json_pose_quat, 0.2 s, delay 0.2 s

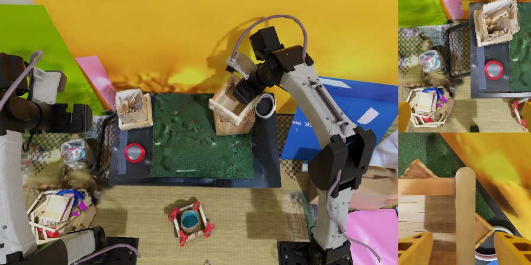R 463 -101 366, 32 26 -91, 79 -61 10, 53. L 277 354 495, 46 -2 -89, -1 -100 2, 94. Camera -30 36 1069, 43 0 -90, 2 -100 1
{"right": {"position": [0.463, -0.101, 0.366], "rotation": [0.047, -0.873, -0.440, -0.204], "gripper": 0.053}, "left": {"position": [0.277, 0.354, 0.495], "rotation": [0.009, 0.972, -0.001, 0.236], "gripper": 0.094}}

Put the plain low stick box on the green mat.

{"right": {"position": [0.463, -0.102, 0.365], "rotation": [0.042, -0.875, -0.438, -0.202], "gripper": 0.047}}
